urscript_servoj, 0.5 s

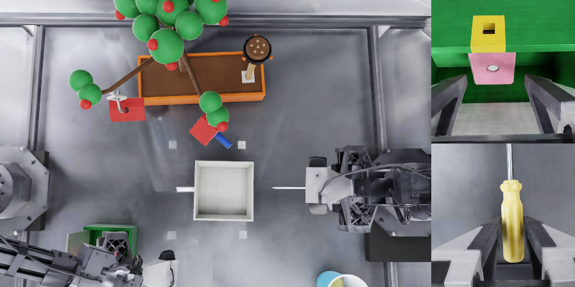R joints -1 -33 48 -1 62 1, 6 -242 163, 0 21 -98, 100 -1 0, 18. L joints -26 15 23 -10 76 -19, -156 221 64, 2 44 -90, -100 5 0, 50. Camera -6 -5 883, 14 -2 -99, 0 -100 2
servoj([-0.0092, -0.5750, 0.8430, -0.0201, 1.0799, 0.0191]) # right
rq_move(175) # right
servoj([-0.4546, 0.2600, 0.4003, -0.1732, 1.3346, -0.3249]) # left
rq_move(29) # left

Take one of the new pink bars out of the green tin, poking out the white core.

servoj([0.0118, -0.5100, 0.8448, -0.0146, 1.0742, 0.0216]) # right
rq_move(241) # right
servoj([-0.4526, 0.2940, 0.4263, -0.1747, 1.2855, -0.3101]) # left
rq_move(25) # left
